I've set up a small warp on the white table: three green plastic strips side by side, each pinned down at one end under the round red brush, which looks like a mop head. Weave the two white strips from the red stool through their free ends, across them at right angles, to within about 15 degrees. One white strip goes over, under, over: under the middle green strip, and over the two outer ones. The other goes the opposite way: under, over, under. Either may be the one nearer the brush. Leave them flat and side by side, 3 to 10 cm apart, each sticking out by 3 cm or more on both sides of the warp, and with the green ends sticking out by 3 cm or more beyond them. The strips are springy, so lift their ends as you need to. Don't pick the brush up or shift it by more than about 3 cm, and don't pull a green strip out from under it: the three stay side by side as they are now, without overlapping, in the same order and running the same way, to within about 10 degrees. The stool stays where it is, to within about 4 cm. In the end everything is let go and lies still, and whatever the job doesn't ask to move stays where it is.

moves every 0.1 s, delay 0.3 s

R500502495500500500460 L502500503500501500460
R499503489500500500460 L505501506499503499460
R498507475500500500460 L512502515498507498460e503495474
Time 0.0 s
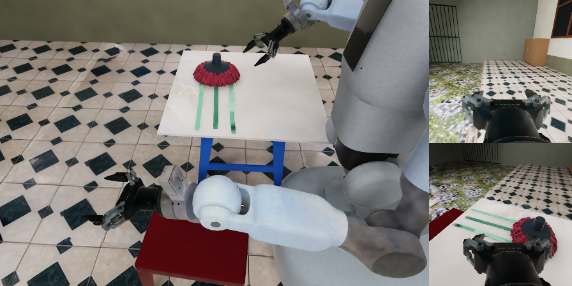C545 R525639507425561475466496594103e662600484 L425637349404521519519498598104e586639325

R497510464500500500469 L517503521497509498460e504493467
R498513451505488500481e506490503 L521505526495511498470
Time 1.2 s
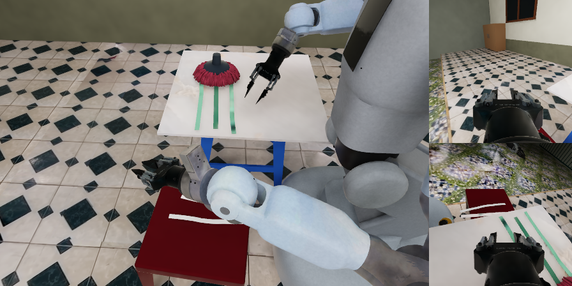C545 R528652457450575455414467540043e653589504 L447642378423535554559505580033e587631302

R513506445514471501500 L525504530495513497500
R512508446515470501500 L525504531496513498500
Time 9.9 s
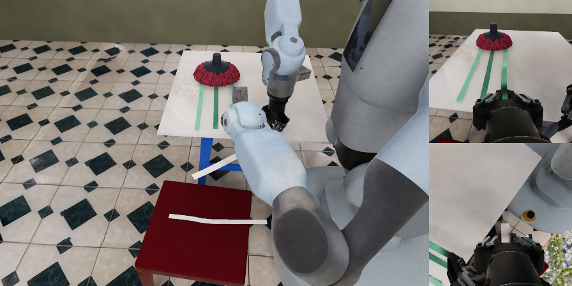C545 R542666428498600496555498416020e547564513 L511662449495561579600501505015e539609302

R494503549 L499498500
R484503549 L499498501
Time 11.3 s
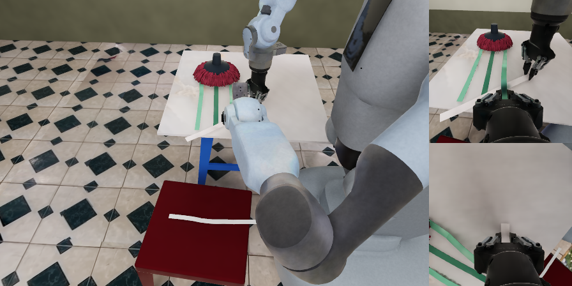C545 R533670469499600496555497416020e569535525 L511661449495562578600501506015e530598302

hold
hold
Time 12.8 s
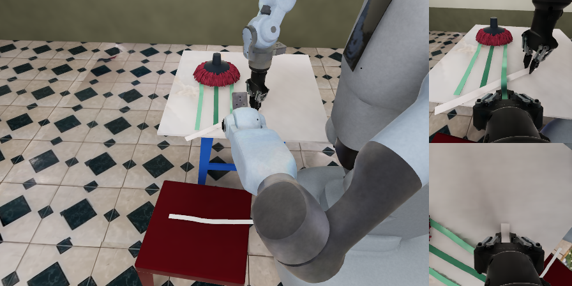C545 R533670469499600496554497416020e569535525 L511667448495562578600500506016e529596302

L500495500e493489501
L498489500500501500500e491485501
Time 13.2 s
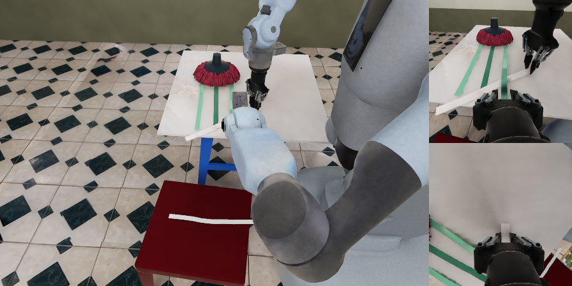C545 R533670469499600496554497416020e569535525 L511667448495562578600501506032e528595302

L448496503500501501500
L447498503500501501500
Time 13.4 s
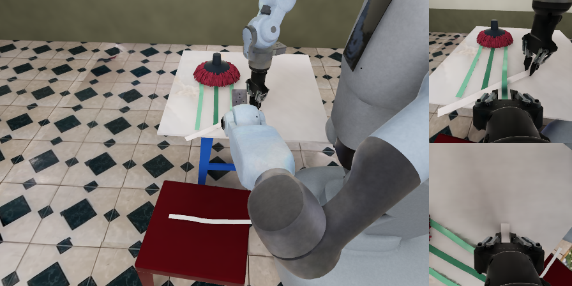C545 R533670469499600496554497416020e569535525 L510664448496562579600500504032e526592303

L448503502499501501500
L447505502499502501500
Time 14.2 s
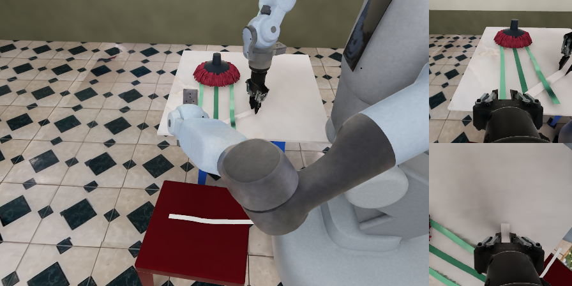C545 R533670469499600496554497416020e569535525 L481667451501562579600501498032e518587315

L500504500
L500504499
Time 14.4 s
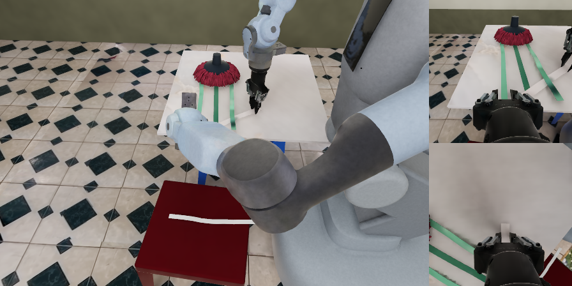C545 R533670469499600496554497416020e569535525 L480670450501562578600501497032e518588316

L500504499
L500504499
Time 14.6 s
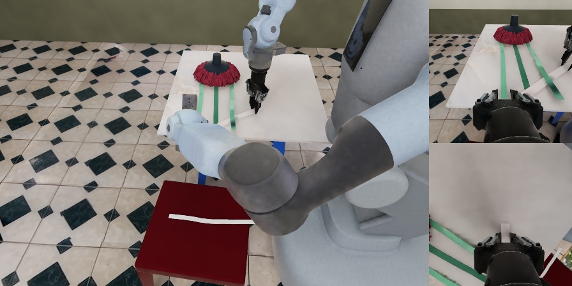C545 R533670469499600496554497416020e569535525 L480670450501562579600501497032e519590316

L500504498499500499477
L500504498499500499477
L501504498500500500485
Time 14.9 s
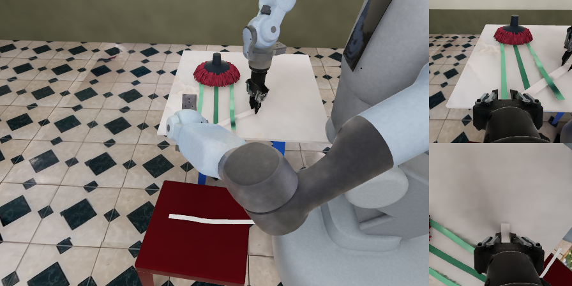C545 R533670469499600496554497416020e569535525 L480670451501562579600501497032e519590316

L502503499500500500495
L503504499499500500495
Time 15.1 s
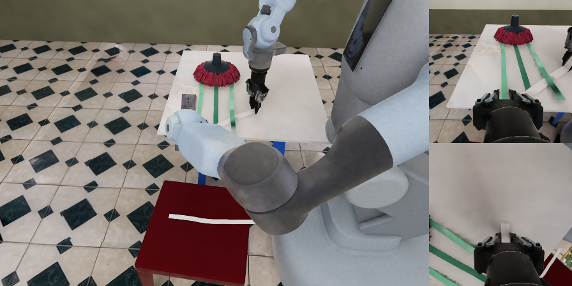C545 R533670469499600496554497416020e569535525 L480670451501562579600501497020e519590317

L502503499499500499495
L502495501500501500490
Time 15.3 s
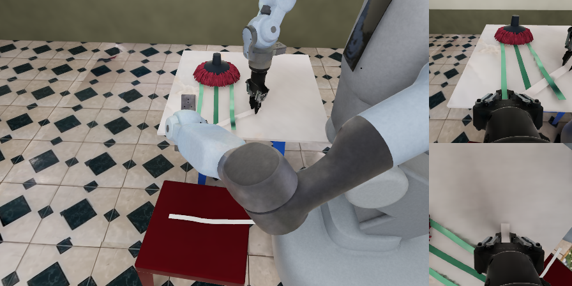C545 R533670469499600496554497416020e569535525 L480671451501561579600501497015e519590317

L502486504
L502479505501501501504
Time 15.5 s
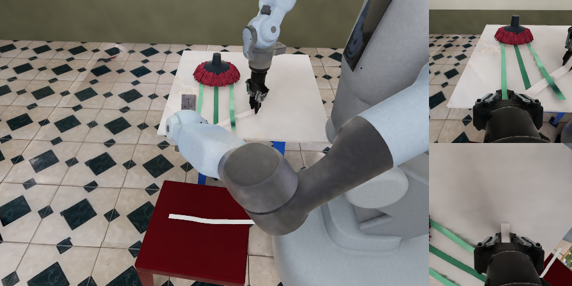C545 R533670469499600496554497416020e569535525 L480671451501561579600501498015e519590317

L500473507
L499483504501500500490
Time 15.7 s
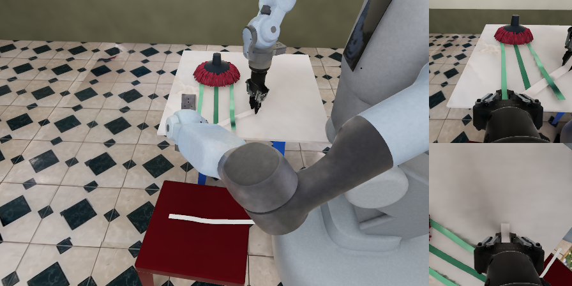C545 R533670469499600496554497416020e569535525 L480670450501562578600501497015e519590316

L499491502500499499490
L499496501500499500504
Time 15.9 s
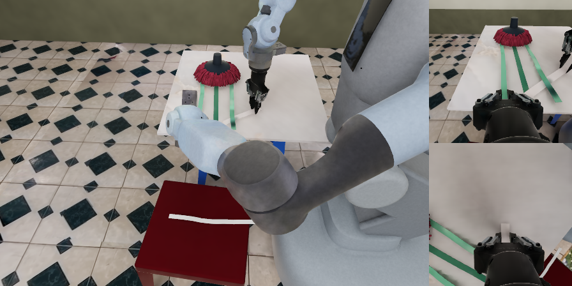C545 R533670469499600496554497416020e569535525 L481667451502562578600501497015e518588316

L498495502
L498495502501500501490
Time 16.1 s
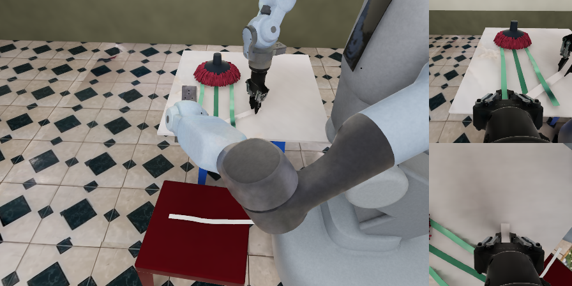C545 R533670469499600496554497416020e569535525 L481665451502562578600501497015e518587316

L498495502
L498495502501500500504
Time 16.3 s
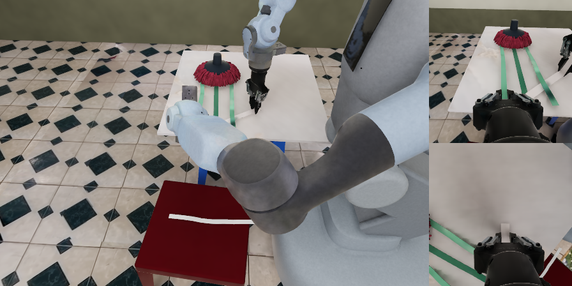C545 R533670469499600496554497416020e569535525 L481665451502563578600500498015e518587315

L498495502
L498497501501500500490
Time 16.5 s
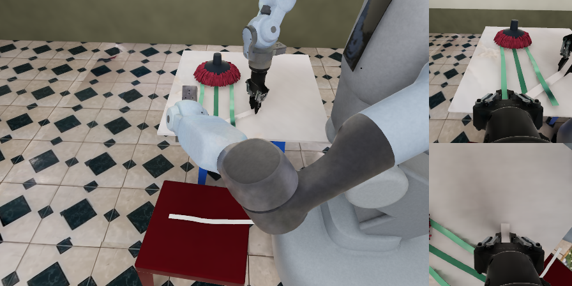C545 R533670469499600496554497416020e569535525 L481665451502563578600500498015e518587315

hold
L499500500500500500504
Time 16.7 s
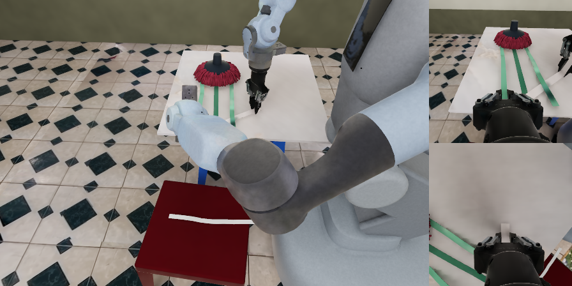C545 R533670469499600496554497416020e569535525 L481664451502562578600501498015e518587315

hold
R501500502500502501490 L500500500500500500490
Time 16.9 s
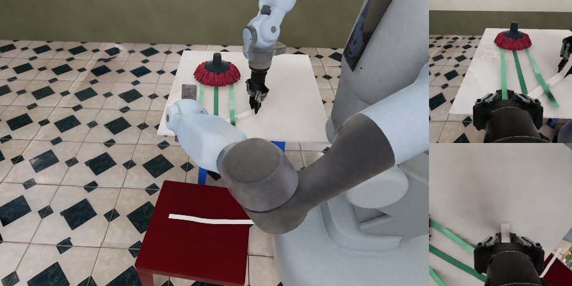C545 R533670469499600496554497416020e569535525 L480664452501562579600501497015e518587315

R502500503500505502490
R505500506499511502490e510494502 L500500500500500500504
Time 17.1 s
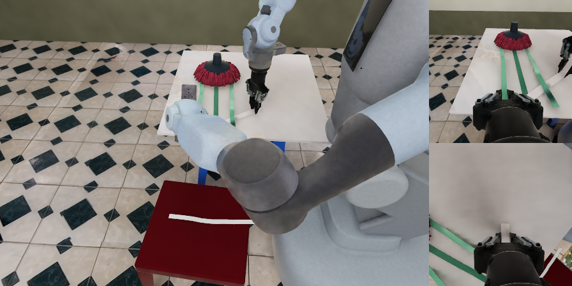C545 R533670469499600496554497416020e569535525 L480664452502562579600501497015e518587315

R506500508498516502490e512492502
R505499511500517501490 L500500500500500500490
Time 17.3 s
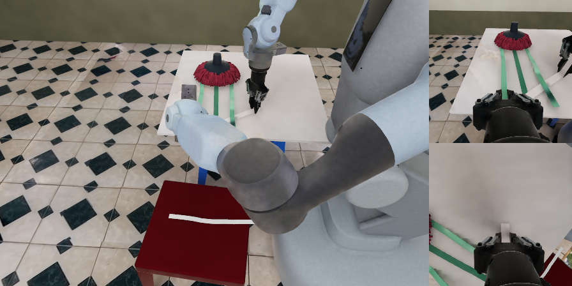C545 R533670470497600496553498415020e570535525 L480664452502562579600501497015e518587315

R505499510500518500490
R502499509500518499490 L500505499499500500504
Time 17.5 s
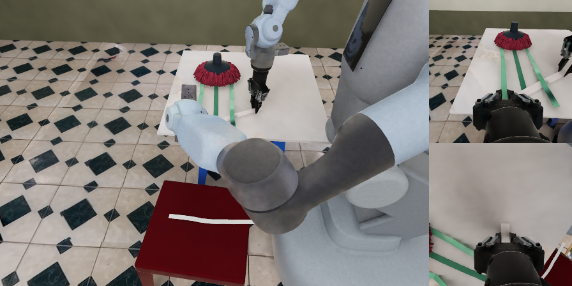C545 R534670471495600496544498410020e572535526 L480664452502562579600501497015e518587315

R502500509500517498490e501495499 L500510498
R498499509500515498490e495491497 L501515497499500499490
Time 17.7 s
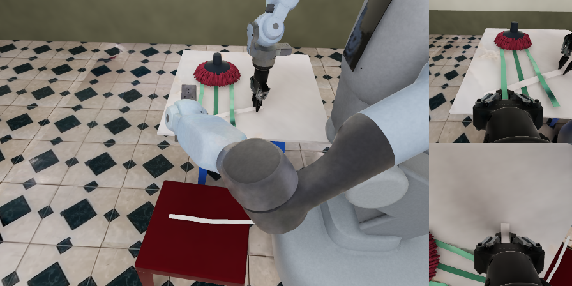C545 R535670473495600496532498405020e575534527 L480664452502562579600501497015e518587315

R498499509501514498490 L502519496
R498500507501509498490 L502512498500500500504
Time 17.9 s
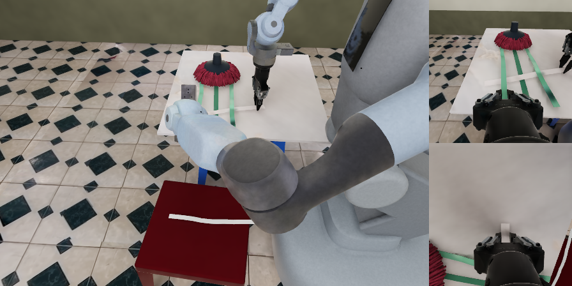C545 R536670474496600497519498402020e577535527 L480664452501562578600501498015e518587316

R499500504500505498490 L502505499
L501502500500500501490
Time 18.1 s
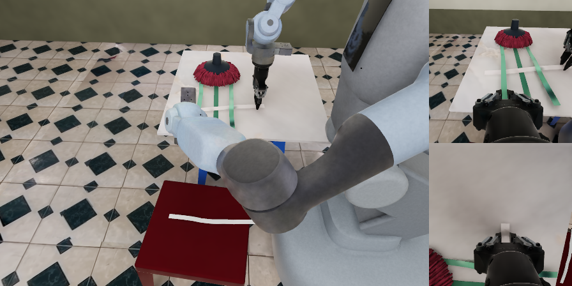C545 R536670476497600497507497400020e576533527 L480667451502562578600500498015e518588316

L501501499
L502502499500501500504
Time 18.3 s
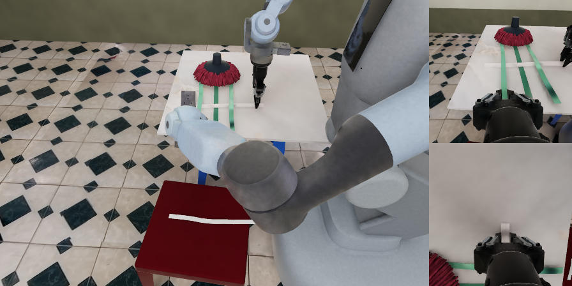C545 R536670477498600498502498400020e576533526 L480669451501562578600500498015e518589316

L502502499
L502502499500500500490
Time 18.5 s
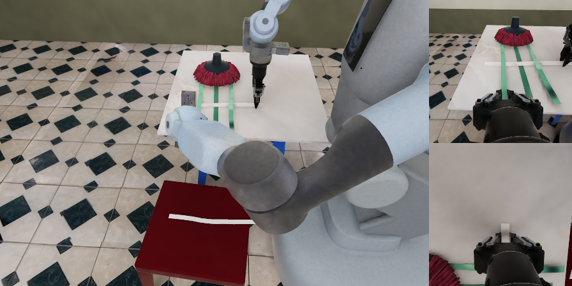C545 R536670477499600498500498400020e575533526 L480669451501562578600501498015e518589316

L502502500
L502501500500500500504
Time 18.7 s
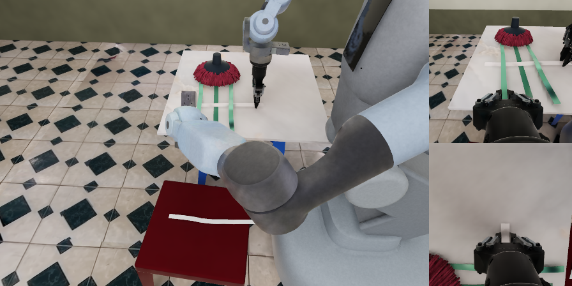C545 R536670477499600498500498400020e575533526 L480668451501562579600501498015e518589316

hold
L501500500500500500490
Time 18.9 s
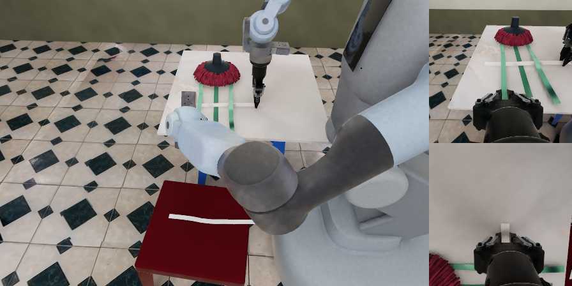C545 R536670477499600498500498400020e575533526 L480669451501562579600501498015e519589316

hold
L501500500500500500504
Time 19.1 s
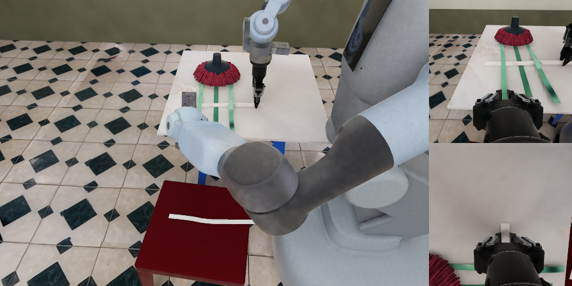C545 R536670477499600498500498400020e575533526 L480669451501562579600501498015e519589316

hold
R499500500500500500521 L500501500500500500518
